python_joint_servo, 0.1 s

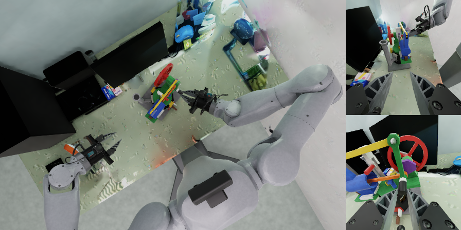R joints 0 -24 -62 -129 84 -38 -26, 345 -109 163, 76 50 -41, 38 -86 -35, 16. L joints 62 7 -38 -108 -57 -6 -56, 315 231 249, 17 -80 -58, -98 -21 0, 34. Camera 247 5 1154, 4 -2 -100, -50 -87 0
right.servo_j([0.004, -0.414, -1.079, -2.257, 1.462, -0.665, -0.452])
right.gripper.move(0.016)
left.servo_j([1.074, 0.117, -0.663, -1.887, -0.999, -0.112, -0.979])
left.gripper.move(0.034)

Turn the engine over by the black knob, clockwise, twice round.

right.servo_j([0.041, -0.384, -1.084, -2.290, 1.460, -0.637, -0.448])
right.gripper.move(0.000)
left.gripper.move(0.035)
